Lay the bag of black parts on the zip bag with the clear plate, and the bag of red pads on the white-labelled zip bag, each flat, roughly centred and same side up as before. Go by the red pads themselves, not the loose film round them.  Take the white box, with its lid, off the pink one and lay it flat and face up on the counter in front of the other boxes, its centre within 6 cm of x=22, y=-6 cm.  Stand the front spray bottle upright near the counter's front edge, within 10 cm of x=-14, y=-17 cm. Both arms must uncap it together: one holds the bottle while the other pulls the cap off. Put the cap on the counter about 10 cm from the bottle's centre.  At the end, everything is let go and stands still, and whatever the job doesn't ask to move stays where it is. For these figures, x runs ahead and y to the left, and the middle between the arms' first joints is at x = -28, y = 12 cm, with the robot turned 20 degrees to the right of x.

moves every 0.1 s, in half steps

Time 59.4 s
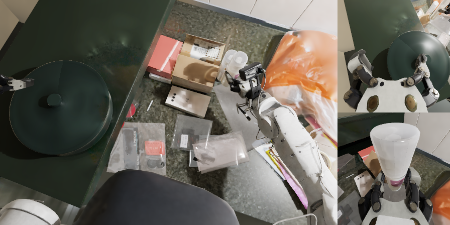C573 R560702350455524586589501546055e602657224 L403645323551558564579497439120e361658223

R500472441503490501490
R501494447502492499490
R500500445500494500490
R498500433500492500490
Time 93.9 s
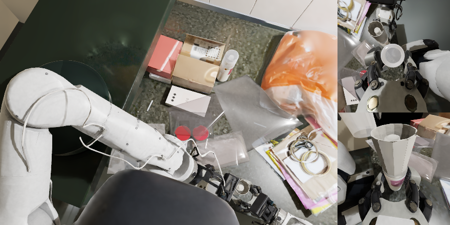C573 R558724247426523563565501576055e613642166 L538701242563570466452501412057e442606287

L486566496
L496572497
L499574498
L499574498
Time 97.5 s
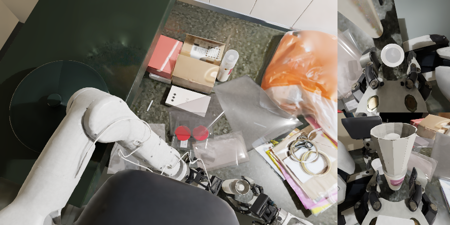C573 R558724247426523563565500576082e613642165 L536740242562570466452500413077e462626284

R520490482 L488464507
R534484470 L483442511
R532490478 L489456508
R529490482 L488462507
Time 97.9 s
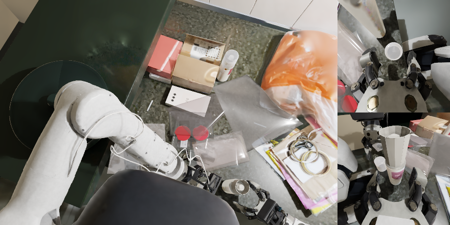C573 R562722243426523563565501576082e612639162 L534733244563570466452500412077e459620285

R528488480 L485462506
R532490478 L489460508
R524492485 L491470505
R520494487 L493476504
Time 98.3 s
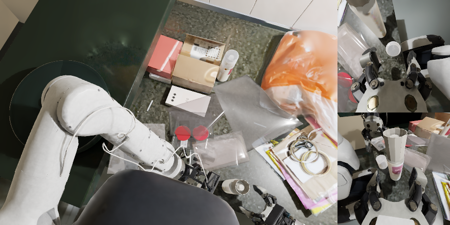C573 R567720239426523563565501576082e610637158 L531726245562570466452500412077e455613285

R517494489 L493480504
R516496491 L495482503
R512498493 L495484503
R510498493 L495486503
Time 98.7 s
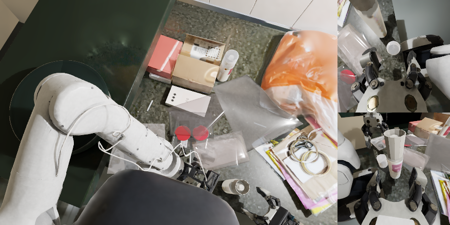C573 R569719237426523563565501576082e610636157 L531723245562570466452500412077e453611285

R510498493 L496488502
R512498493 L496488500
R512498493 L496488500
R509498495 L496490500
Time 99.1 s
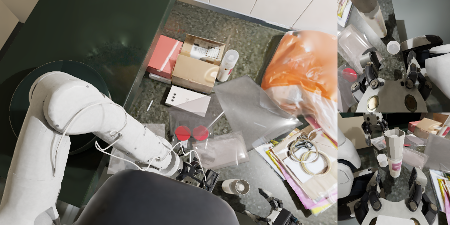C573 R571718236426523563565500576082e609635156 L530721246562570466452500412077e452609285

R505500497 L498494501
hold
hold
hold
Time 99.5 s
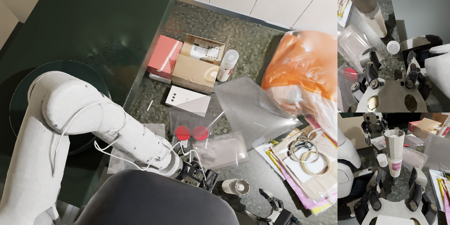C573 R571718236426523563565500576082e609635156 L530720246562570466452500412077e452608285

hold
hold
hold
hold
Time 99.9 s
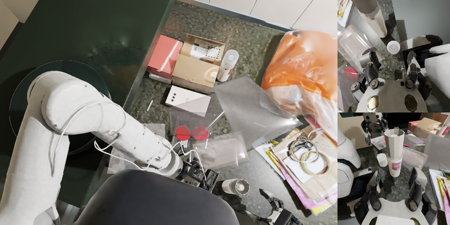C573 R571718236426523563565500576082e609635156 L530720246562570466452500412077e451608285

hold
hold
hold
hold
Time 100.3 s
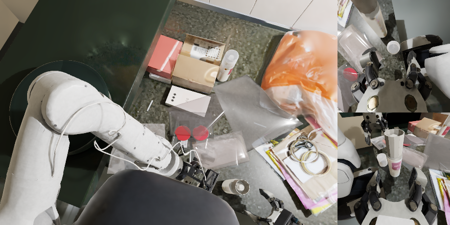C573 R571718236426523563565500576082e609635156 L530720246562570466452500413077e451608285

done
